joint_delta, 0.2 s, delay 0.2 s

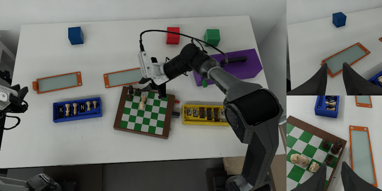R joints 21 116 -78 53 55 -114, 341 -11 81, -4 66 -75, 98 17 10, 22. L joints 49 97 -38 95 -58 -45, 328 403 116, 81 -33 -49, -38 -93 0, 23. Camera 0 -1 853, 37 -1 -93, -3 -100 0

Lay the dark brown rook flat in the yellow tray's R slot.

R499501506551517492499 L500500500500500500501
